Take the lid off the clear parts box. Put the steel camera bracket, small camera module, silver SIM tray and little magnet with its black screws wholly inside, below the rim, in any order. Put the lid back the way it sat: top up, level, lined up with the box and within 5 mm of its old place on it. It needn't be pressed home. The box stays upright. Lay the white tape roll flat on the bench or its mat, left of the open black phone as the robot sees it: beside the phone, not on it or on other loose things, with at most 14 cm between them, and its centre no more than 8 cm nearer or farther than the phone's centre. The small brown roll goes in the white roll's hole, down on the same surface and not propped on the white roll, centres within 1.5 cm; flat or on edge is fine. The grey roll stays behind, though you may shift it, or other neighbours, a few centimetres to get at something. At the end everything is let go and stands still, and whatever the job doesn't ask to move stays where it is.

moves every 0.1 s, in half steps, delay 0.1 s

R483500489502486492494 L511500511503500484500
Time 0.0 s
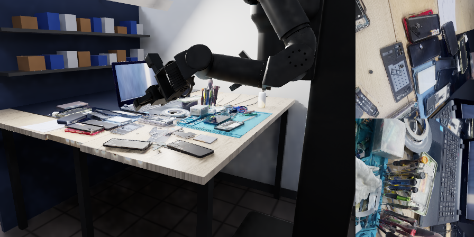C515 R564555595427560533541501591107e676491541 L468556494447560561574498567107e577513437

R467502478503472484494 L521502521506500468500
R452494475507464484490e494534605 L518490531506500466500e445510491
R450492475507464484493e482538611 L518490531506500466500e437510492
R452494475505464482491 L518492527506500466500
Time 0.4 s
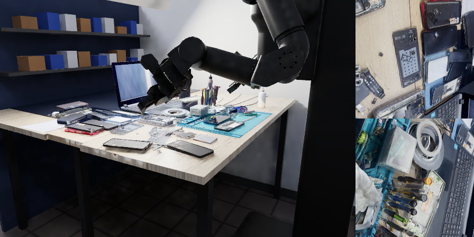C515 R559557591430568521524495597098e674496554 L473558498462568562571478567107e570515437

R450492475505464484494 L518492527506500464500
R449490477507464486490 L516490529506500466500
R449492477507464484493 L514490529508500465500
R449492479507464484490 L516494529508498463500
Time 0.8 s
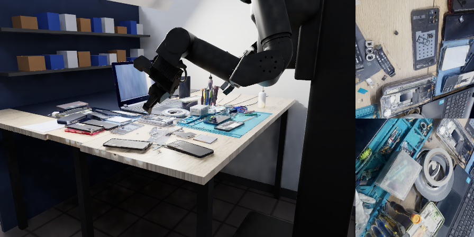C515 R551557585437578506498491600088e665503573 L479558503482574565562457566107e559517440

R447492483507464486494 L514494527506498464500
R451498487507464484490 L517498515488494471493e411468445
R454500493507464482493 L521496517473492476493e416474469
R456500501509466481495 L527490520459490480487e419480487
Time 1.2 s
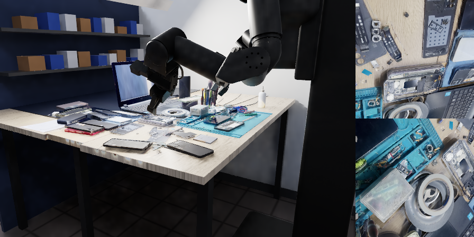C515 R543558581448585493471490595077e647508592 L482559509493575566554447566104e548516437

R460502506513470481500 L531488522449490485491e417474483
R464504508515470479500 L535488522441490485486e409466477
R464504508515468477500 L541492516433488484491e401460478
R465504516515468479500 L547500509427488482486e397460490
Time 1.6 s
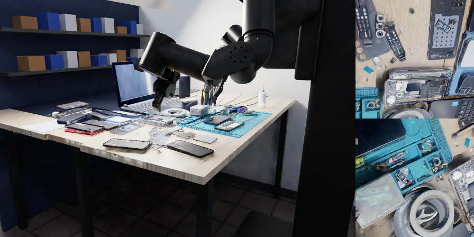C515 R537559580464593489449490586074e627504608 L484557515493584553549456576088e539513435

R465506520515470479500 L552508503423490482491e396462506
R467508524515470479500 L554510503425492484486e368432500
R467506520515472481500 L545508507439496489491e352408503
R477502517511482487500 L520504499462500498494e390424504
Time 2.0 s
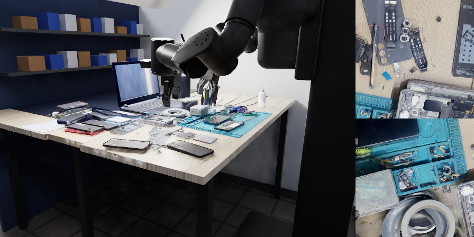C515 R532562582482598492431493572074e607494618 L493558519500598518539484591073e522506435

R479502513509484489500 L500498496478502503495
R485506511507484488500 L498496504488500501500
R482504509507484490500 L500496506492500500500
R485502511508488492500 L498498502492500500500
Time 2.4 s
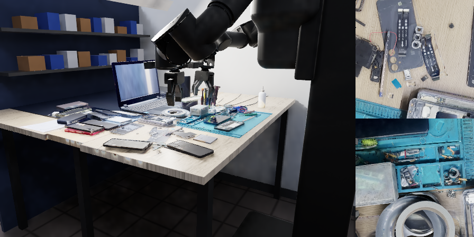C515 R528563584491600495422496563074e596487620 L495558519500600502539498592067e508496436

R490502507504492496500
R490502507504492496500e472474504 L496498500
R490504507506490492500e464468502 Le478472495
R483500511508488492500 Le474466496
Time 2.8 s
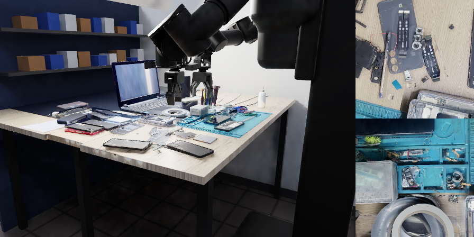C515 R527564585497600498418499557074e591482621 L495558519501600500539500592066e505494438

R488500509504492494500 L494496498
R494500506
R498500504
hold
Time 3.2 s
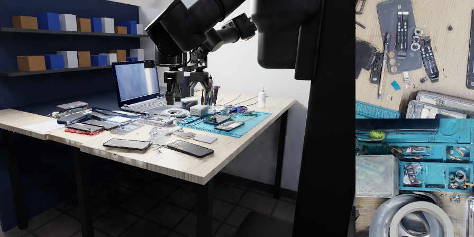C515 R525564586500600500416500554074e586479620 L494558519500600500539500592066e503491437

hold
hold
hold
hold
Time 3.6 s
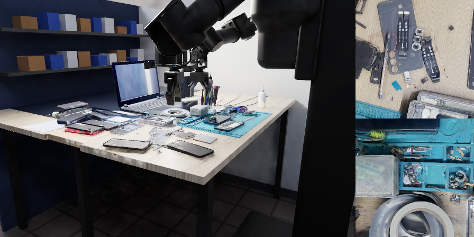C515 R525564586500600500416500554074e586479620 L495558519500600500539500592066e502490437

hold
R502520502
R504534502
R508540500
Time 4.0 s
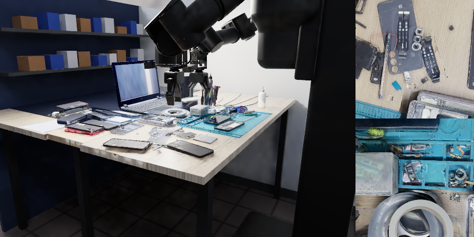C515 R524566586500600500416500553074e586479620 L495558519500600500539500592066e502490437

R506534500500502500500
R506528500
R506522498
R502516498
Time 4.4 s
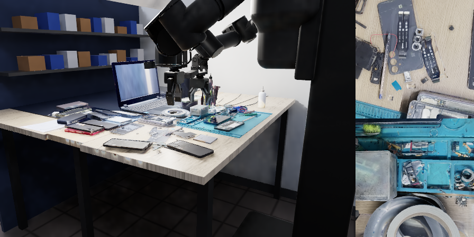C515 R525572587500600500416500554074e587482619 L495558519500600500539500592066e502490437

R502514500
R502516500
R504516500
R504514500
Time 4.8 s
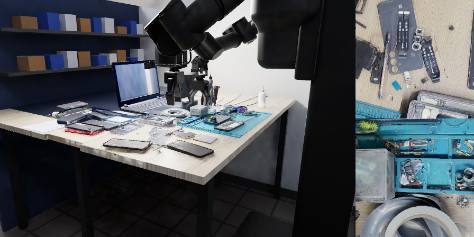C515 R525574587500600500416500554074e587484618 L495558519500600500539500592066e502490437

R504508500
R502506498
R502504498
hold
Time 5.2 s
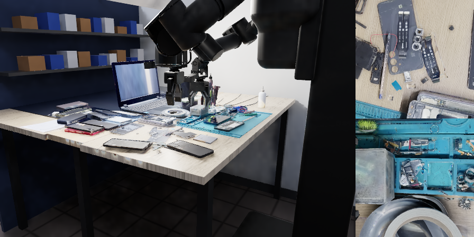C515 R526576587500600500416500554074e587484618 L495558519500600500539500592066e502490437

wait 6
R500502500
R500502500500502500485
R500502500500502500485
R500500500500502500489
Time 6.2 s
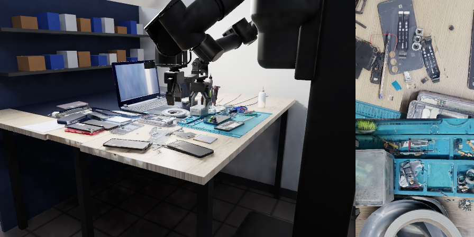C515 R526576587500600500416500555067e588485618 L495558519500600500539500592066e502490437

hold
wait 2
R500490500500500498506
R500482500
R500468496
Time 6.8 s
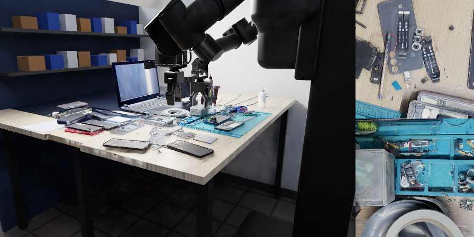C515 R526575587500600500417500555064e587484618 L495558519500600500539500592066e502490437

R504462494
R500472498
R498488502
hold
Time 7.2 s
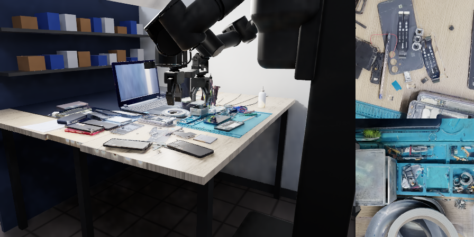C515 R526570586500600500416500555064e587482619 L495558519500600500539500592066e502490437

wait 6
R517488487 L480512499500502500491
R535478476 L460524496500506500491
R542474470 L446530495500506502484
R544474471 L446530497500506502489e477480519
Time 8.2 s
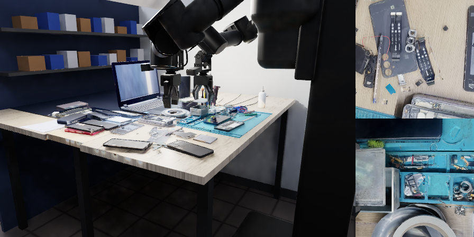C515 R531567583501600500417500555064e589482620 L490561519500600500542500591057e501489439

R549478485 L448530497500504500484e475478521
R552482497 L442528493498506502489
R553490517 L442528493498506502484
R550494525 L448528497498506502489
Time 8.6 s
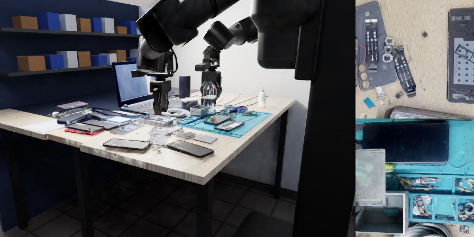C515 R541562582500600500416500555064e596482623 L480567518500600500546499589039e497486443

R548498535 L448530497498506502483
R548500537 L450530499500506500488
R546502539 L448530497500506500491
R544500540 L448530497
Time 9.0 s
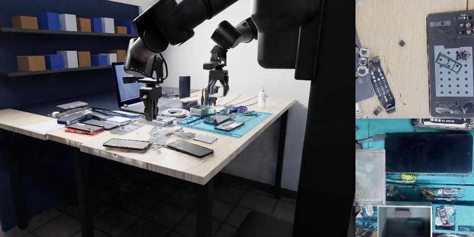C515 R550562588501600499416501555064e606478628 L470573517500600500550500587021e495486449

R542498540 L452532499498504500500
R538498538e545462519 L458530498500506500500
R528500526e529470512 L470518500
R521498523 L482508499
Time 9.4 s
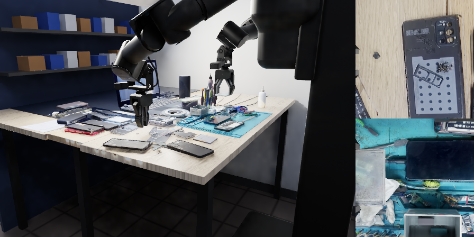C515 R558561595501600500417501555064e616473631 L461580516500600501553499585019e493486457

R519498517 L490506501
R519500517 L494506500498502500500
R515500513 L494506500
R513500511 L496504500
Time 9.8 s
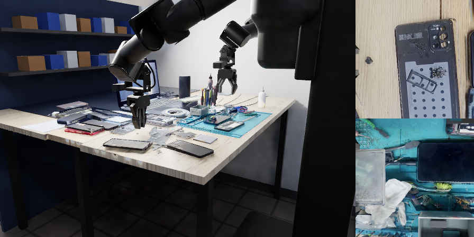C515 R562561599501600500417501555064e620469633 L459581516500600500554500584019e493485460

R509500510 L496504500
R509500510
R508500508
R509500510
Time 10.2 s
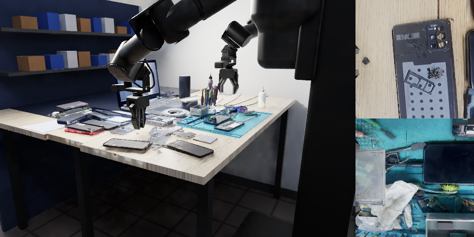C515 R564561601501600500417501555064e623468633 L458581516500600500554500584019e492485461

R506500506
R502500504
hold
hold
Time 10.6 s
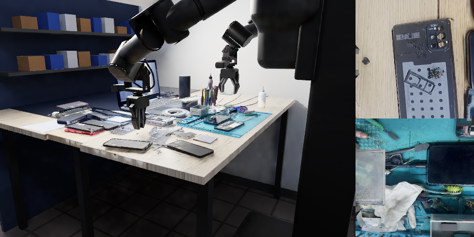C515 R565561601501600500417501555064e624467633 L458581516500600500554500584019e492485461

hold
L496502500
L492506502
L490508505
L494504504
L496504504
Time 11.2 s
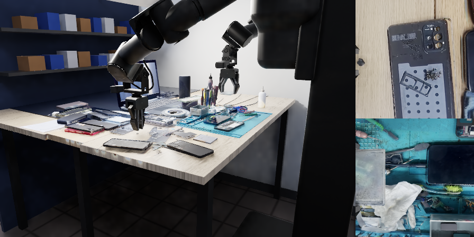C515 R565561601500600500416500555064e624467633 L457583517500600500554500584019e492485463

L496508502
L494510502
L496512502
L498512502
